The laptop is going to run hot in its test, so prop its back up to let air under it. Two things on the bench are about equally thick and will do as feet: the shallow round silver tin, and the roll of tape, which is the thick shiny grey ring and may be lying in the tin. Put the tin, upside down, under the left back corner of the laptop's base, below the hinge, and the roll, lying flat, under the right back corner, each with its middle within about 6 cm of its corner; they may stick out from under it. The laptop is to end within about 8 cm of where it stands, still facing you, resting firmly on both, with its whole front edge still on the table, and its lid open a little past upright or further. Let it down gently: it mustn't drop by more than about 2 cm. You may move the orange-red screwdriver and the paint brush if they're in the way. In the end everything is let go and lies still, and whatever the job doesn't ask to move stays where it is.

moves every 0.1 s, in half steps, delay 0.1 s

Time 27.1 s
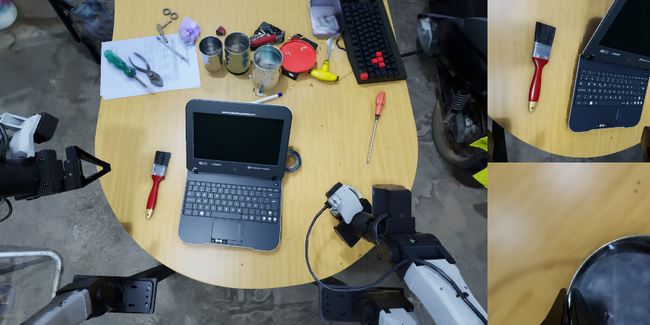C575 R559673264472590533573498568005 L430622277540587527589456511098

R455450489503506514504 L562518491486488447500
R435458489506510524500 L563516489482488445500
R424460498510512529500 L563514487482490443500
R418464502512516533500 L565510487480490443500
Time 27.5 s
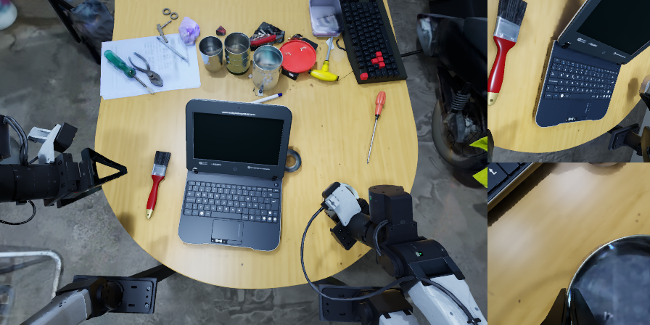C575 R551665263466587537573500568005 L437628275558579521576439522098

R414466506515518535500 L565512487478490443500
R415460514517522535500 L565510489476490444500
R417456522521524535500 L563508489476492442500
R420452528523526536500 L563508489474492442500
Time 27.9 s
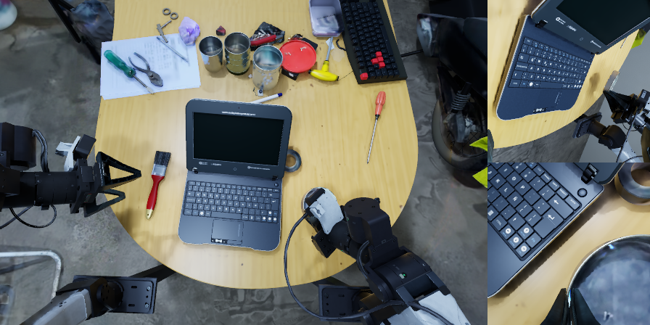C575 R536661260454579541574508567005 L446633272574566515558426534098

R420450532523528536500 L562508491472490440500
R420446534525528538500 L562508491472490440500
R418442536525528540500 L560506492472490440500
R419442538527528540500 L552500496476492446500
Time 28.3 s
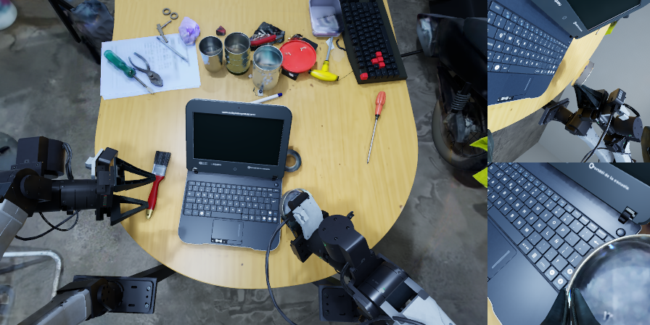C575 R522657259445569548575515564005 L454638269587548511538420548098

R419438538527530540500 L546494499480492451500
R417432538527530542500 L531484506489496463500
R417428538529528546500 L518476505496498474500
R417424538530528548500 L509470507501500482500
